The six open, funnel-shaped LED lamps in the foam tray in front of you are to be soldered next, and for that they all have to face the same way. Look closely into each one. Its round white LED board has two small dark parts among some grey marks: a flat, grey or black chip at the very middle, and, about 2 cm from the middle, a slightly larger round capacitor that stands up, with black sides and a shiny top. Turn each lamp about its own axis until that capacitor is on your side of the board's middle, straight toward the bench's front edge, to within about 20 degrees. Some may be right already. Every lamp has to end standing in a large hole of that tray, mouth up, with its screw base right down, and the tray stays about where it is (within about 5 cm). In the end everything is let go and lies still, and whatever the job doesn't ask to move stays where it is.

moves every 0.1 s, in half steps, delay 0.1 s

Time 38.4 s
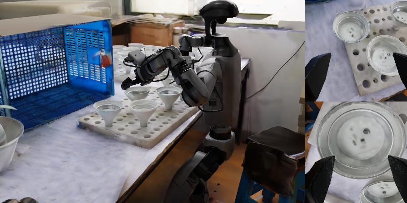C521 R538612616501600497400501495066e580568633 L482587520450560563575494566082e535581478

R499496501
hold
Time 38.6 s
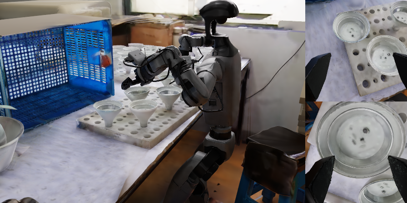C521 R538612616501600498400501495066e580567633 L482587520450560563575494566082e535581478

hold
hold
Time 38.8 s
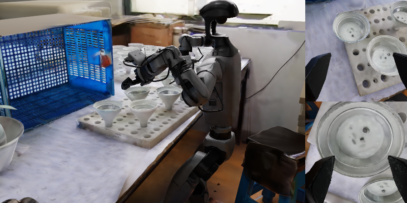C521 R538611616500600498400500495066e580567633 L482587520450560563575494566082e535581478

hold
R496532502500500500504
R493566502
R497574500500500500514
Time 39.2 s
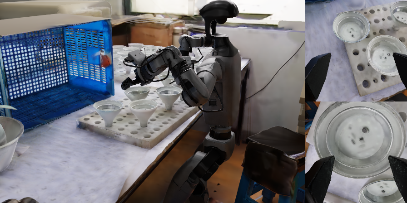C521 R538614616500600498400500494068e580569633 L482587520450560563575494566082e535581478

R499558501500500500512
R499530501500496500507e499494499
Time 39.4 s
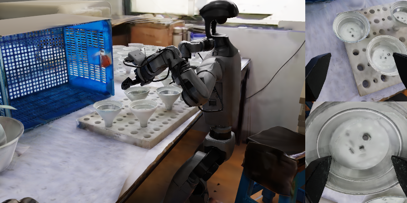C521 R537620616500600498400500495077e579571633 L482587520450560563575494566082e535581478

R501520499499490499500e499486499
R507518496496474496500
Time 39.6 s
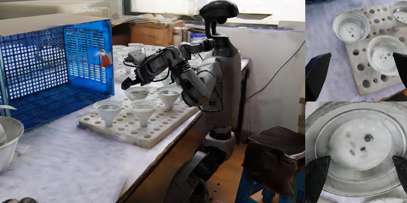C521 R537621617499600500400499493078e579571633 L482587520450560563575494566082e535581478

R508516491496460496500
R508516491497430494500
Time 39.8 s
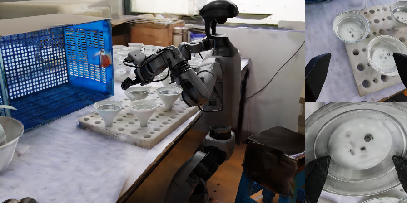C521 R536621618498600500401498486077e580569633 L482587520450560563575494566082e535581478

R510516490496404493500
R510516490496386493500
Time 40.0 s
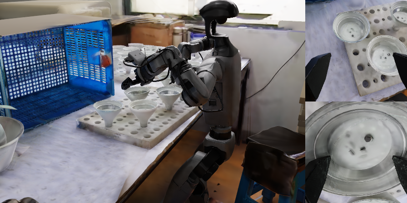C521 R536621617498600500406498465077e580569633 L482587520450560563575494566082e535581478

R512514493497380492500
R515514495500376492500
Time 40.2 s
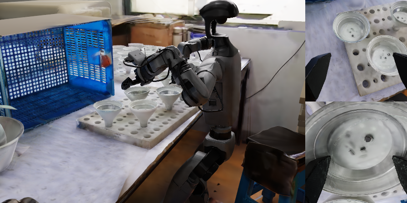C521 R535621617497600499423497436077e579569633 L482587520450560563575494566082e535581478

R517516497500372492500
R520516499503392491500
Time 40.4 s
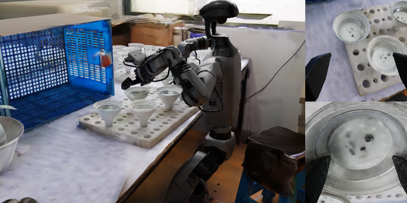C521 R535621616497600498452497412077e577570633 L482587520450560563575494566082e535581478

R520516505504414490500
R520500508504452490500
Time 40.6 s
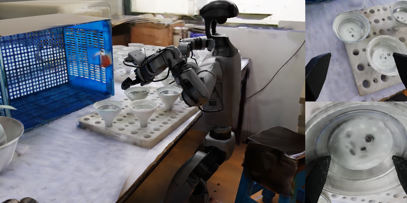C521 R535621616498600497482497402077e574571633 L482587520450560563575494566082e535581478

R516486507503478491505
R516464504501496493500
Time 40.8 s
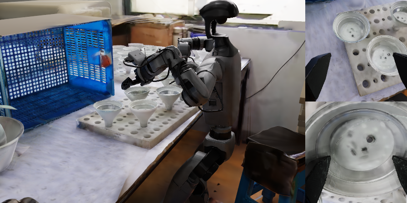C521 R536621617500600499496499400078e572571632 L482587520450560563575494566082e535581478

R510446495
R497448509494488500493e494458495
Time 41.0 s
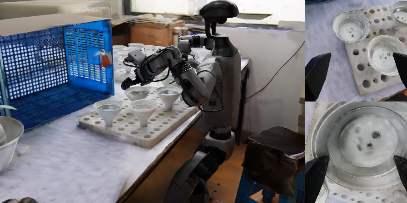C521 R536617618500600502497502400081e572568632 L482587520450560563575494566082e535581478

R488460527493478504494e487468493
R470472567495458511488
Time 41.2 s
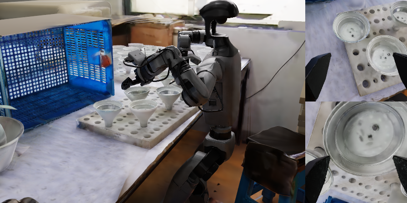C521 R535611619497600501501501400077e572564632 L482587520450560563575494566082e535581478

R455478598495444517490
R439486638498432523494e499408466
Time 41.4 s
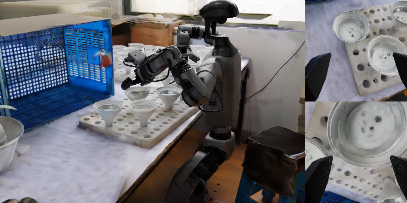C521 R533610621494600496509497400070e571560631 L482587520450560563575494566082e535581478

R425482665495416531500e473424464
R449494660499402524500e458460474
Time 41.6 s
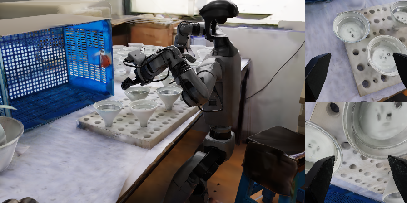C521 R524610627481598494511496401066e570555629 L482587520450560563575494566082e535581478

R499518642509398503500
R538526591511436485500
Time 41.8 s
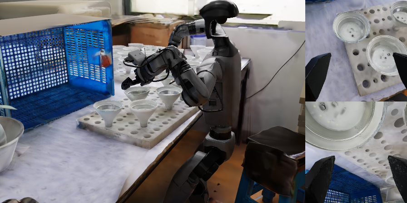C521 R516609639471595487537498407066e567552627 L482587520450560563575494566082e535581478

R523512540505476491500
R506496511504494498500
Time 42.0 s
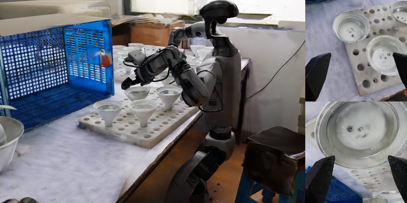C521 R519612646478596484553498415066e564554627 L482587520450560563575494566082e535581478

R503500506
R502498504
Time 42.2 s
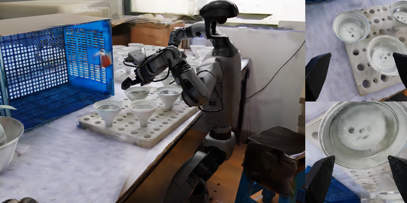C521 R519611647479596484555498416066e564555627 L482587520450560563575494566082e535581478

R500498506
R500498506
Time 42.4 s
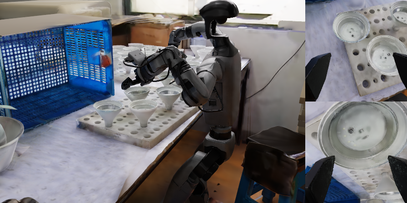C521 R519611647479597485555498416066e564554627 L482587520450560563575494566082e535581478

hold
hold
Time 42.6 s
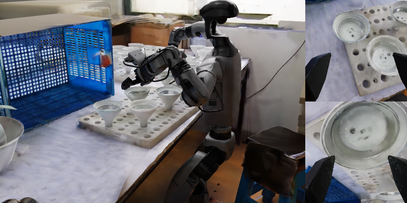C521 R519611647479597485554499416066e564554627 L482587520450560563575494566082e535581478

hold
hold
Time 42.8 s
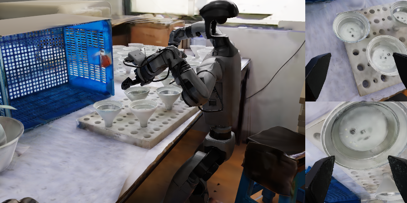C521 R519611647479597485554499416066e564554627 L482587520450560563575494566082e535581478

R497518492499518499500
R492536482499536499500
R494546480496530499504
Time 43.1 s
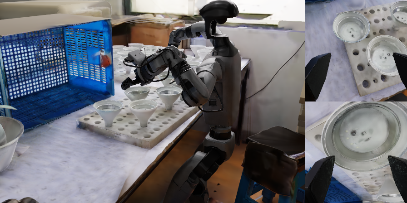C521 R519613647479597488550500413066e564554627 L482587520450560563575494566082e535581478

R497548486494516500500
R498546493497504500514
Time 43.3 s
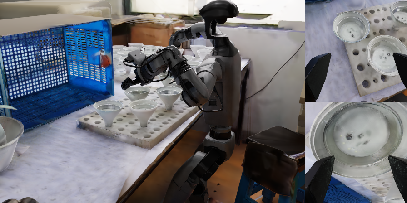C521 R519617646479597489542499409068e564555627 L482587520450560563575494566082e535581478

R496542493497502503512
R496524493497506503507
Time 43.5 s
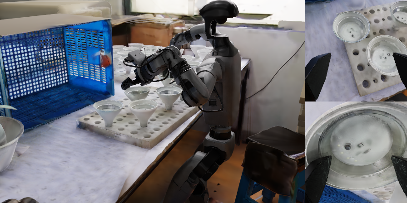C521 R519621646479597489541499409077e563557628 L482587520450560563575494566082e535581478

R500516494497510500500
R504514496497528497500
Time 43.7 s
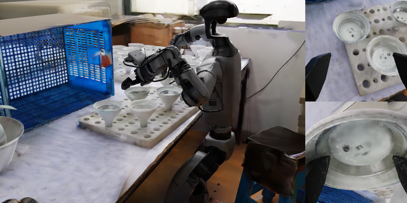C521 R518621646477597489540500408078e563557628 L482587520450560563575494566082e535581478

R506514497497544497500
R507514498497564497500
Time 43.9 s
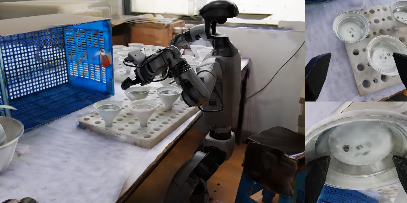C521 R518621646475596491533500406078e563557628 L482587520450560563575494566082e535581478

R510514498496576496500
R514516497497576494500
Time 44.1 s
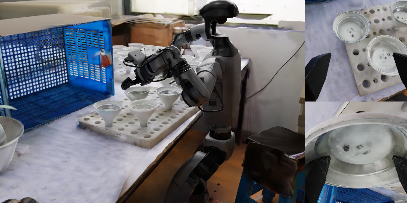C521 R517621646473596495520500402078e563556628 L482587520450560563575494566082e535581478

R514516494496572493500
R514516491494566495500
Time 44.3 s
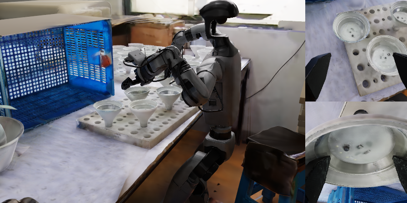C521 R517621647472596503492501400078e564556628 L482587520450560563575494566082e535581478

R512514490491562495500
R512514490491560495500
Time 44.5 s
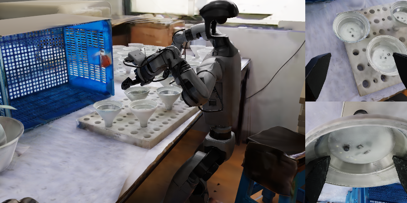C521 R517621647473596508477502403078e564556628 L482587520450560563575494566082e535581478

R512516487491560495500
R512516487490566496500
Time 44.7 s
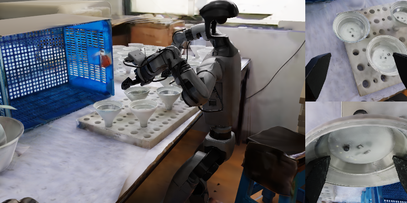C521 R518621648475596514456502410078e565556628 L482587520450560563575494566082e535581478

R512516484491572497500
R514516485490588496500
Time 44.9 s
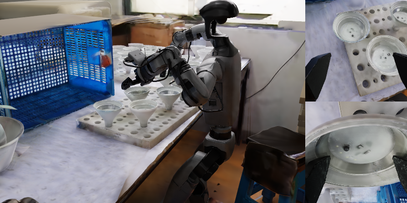C521 R518621648477596518443502418078e565556628 L482587520450560563575494566082e535581478

R514516485489602498500
R512516484489616500500
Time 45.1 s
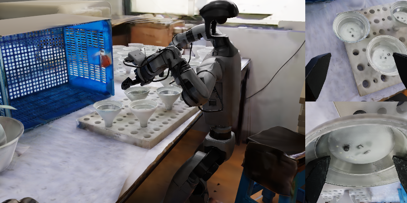C521 R519621648484595525420502440078e565556628 L482587520450560563575494566082e535581478

R509516481490622502500e477524501
R509516481490626502500e465530497
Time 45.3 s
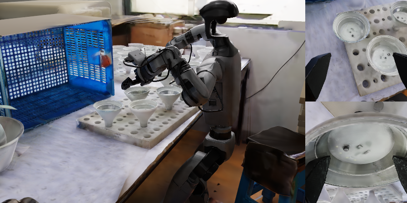C521 R520621648493595529404502471078e564557628 L482587520450560563575494566082e535581478

R508516480489626503500
R505512483492604503500
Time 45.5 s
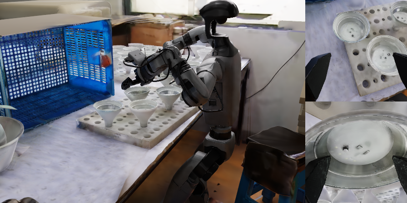C521 R520621647503595530400501508077e560559627 L482587520450560563575494566082e535581478

R507512490494584503500
R504498490493546502500
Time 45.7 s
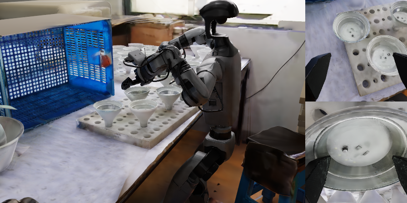C521 R520621647511596527408500538077e556561626 L482587520450560563575494566082e535581478

R503484491493520502500
R503462491494504500500
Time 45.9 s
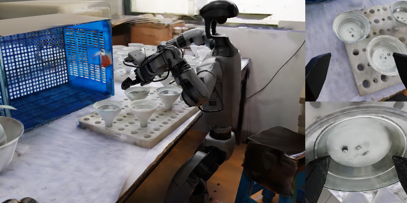C521 R520621646514596525413499550078e555561625 L482587520450560563575494566082e535581478

R501444493
R516436498483488506500
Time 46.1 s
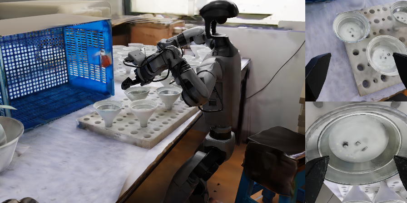C521 R520619646513596524414499551081e555560625 L482587520450560563575494566082e535581478

R531434505471474511500
R538438503458460516500
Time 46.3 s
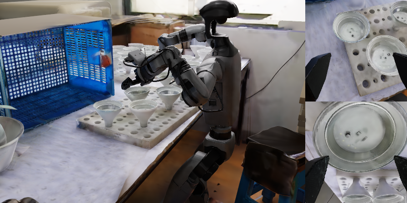C521 R522611647511597520413499550081e559556626 L482587520450560563575494566082e535581478

R534444496454452517500
R518464492466466512500
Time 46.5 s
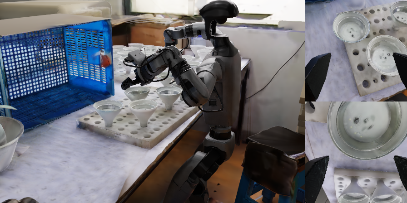C521 R526606648505599509408501540081e566555628 L482587520450560563575494566082e535581478

R504484490483480506500
R497498489493492502500
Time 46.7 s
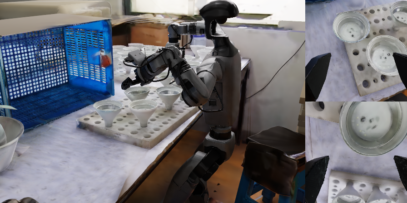C521 R528602649501600501405501532081e569555629 L482587520450560563575494566082e535581478

R497502492496496502500
R497502492
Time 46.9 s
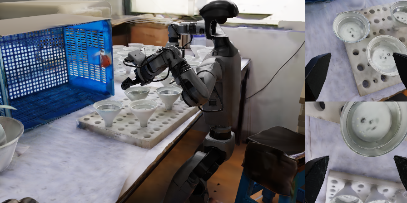C521 R527602648501600501405501530081e569555629 L482587520450560563575494566082e535581478

R497502492
R498502493
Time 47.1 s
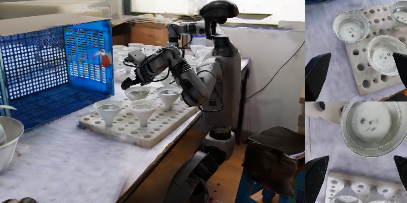C521 R527602648501600500405501530081e569555629 L482587520450560563575494566082e535581478

R500500494
hold
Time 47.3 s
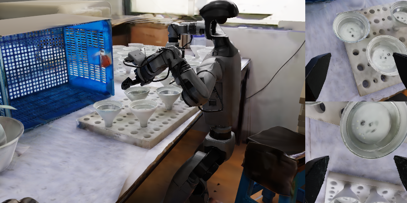C521 R527602648500600499404501529081e569555629 L482587520450560563575494566082e535581478

hold
hold
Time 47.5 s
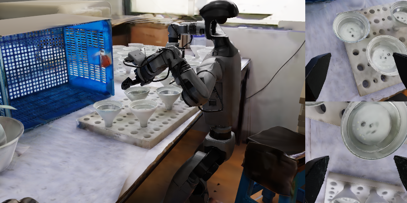C521 R527602647500600499404501529081e569555629 L482587520450560563575494566082e535581478

hold
L495508528520508497494
L490514554541516494494
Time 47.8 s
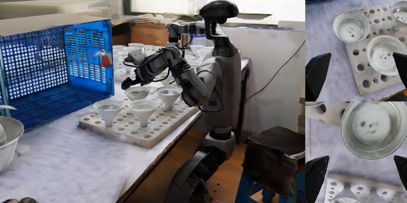C521 R527602647500600499404501529081e569555629 L482588521450559564575493565081e535581479

L492526602556530487488
L497536632560538482489
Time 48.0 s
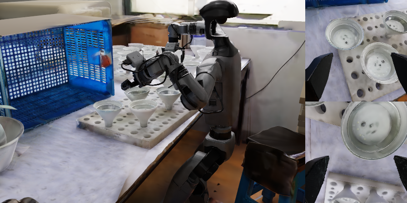C521 R527602647500600499404501529081e569555629 L481588526454550574578483560075e533585480

L516540649539550485493
L532542650515554490500e445508536
